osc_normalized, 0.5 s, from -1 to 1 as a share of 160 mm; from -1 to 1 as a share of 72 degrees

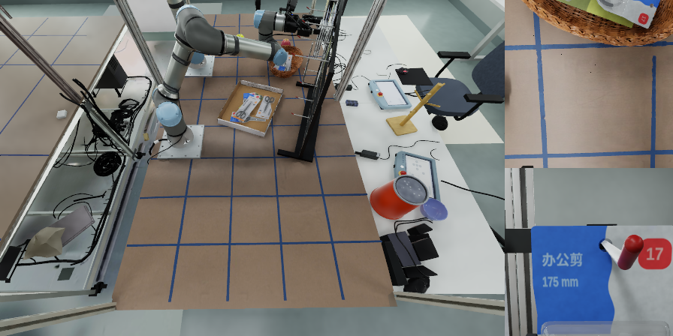R 761 -66 483, 96 -29 1, -29 -96 -1, 82. L 469 371 354, 0 0 -100, 0 -100 0, 87. Camera 433 -1113 997, -1 48 -87, 100 -1 -1

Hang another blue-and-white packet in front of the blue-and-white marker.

[0.003, 0.000, -0.004, 0.000, 0.000, 0.000, -1.00, 0.000, 0.000, 0.000, 0.000, 0.000, 0.000, -0.99]
